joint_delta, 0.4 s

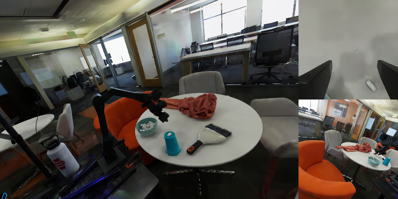R joints -13 101 68 -29 2 4, 407 -97 112, 44 -13 -89, -29 -96 -1, 56. Camera -70 -669 589, 53 76 -38, 73 -63 -25

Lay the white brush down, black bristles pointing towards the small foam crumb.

R385675745353478365501
